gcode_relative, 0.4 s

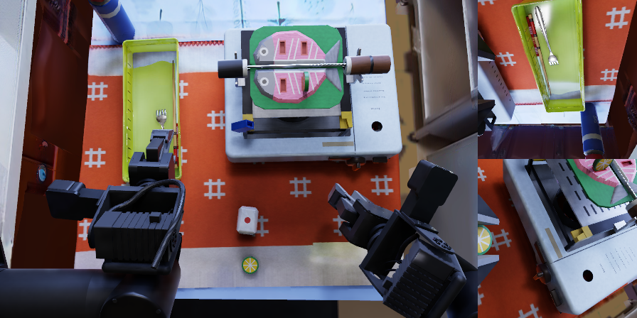R 295 -155 154, 53 20 -82, -26 -89 -38, 33. L 369 146 202, 67 0 -74, 74 -3 67, 42. Camera 230 11 843, 19 2 -98, 1 -100 -2

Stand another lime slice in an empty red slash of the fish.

T1 G91 G1 X43.9 Y-10.3 Z14.4 A4.8 B8.8 C-3.9 S0.0
T2 G91 G1 X-25.6 Y35.6 Z-15.2 A10.7 B-0.8 C-0.5 S43.2
